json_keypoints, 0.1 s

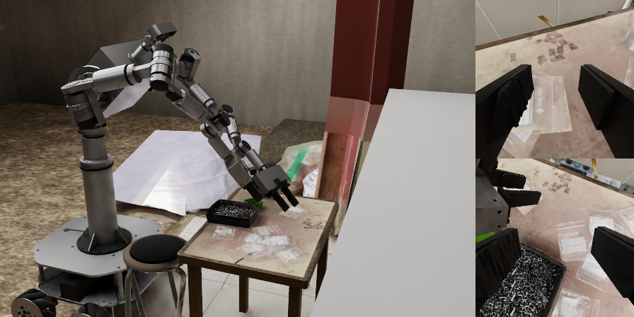R 552 -157 134, 52 26 -81, 46 -89 1, 72. L 648 -36 48, 72 -32 -61, -40 -92 0, 47. Camera 1024 -1686 848, -31 89 -34, 94 33 0
{"right": {"points": [489.0, -188.7, 231.4, 530.8, -116.4, 133.8, 572.7, -198.1, 134.4]}, "left": {"points": [561.7, 1.9, 121.1, 634.9, -67.2, 47.7, 661.8, -5.6, 47.4]}}

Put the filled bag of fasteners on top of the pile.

{"right": {"points": [488.1, -186.3, 231.9, 529.6, -113.5, 134.5, 571.9, -195.2, 134.8]}, "left": {"points": [562.5, 2.0, 134.9, 630.7, -78.5, 61.5, 667.6, 5.7, 61.0]}}
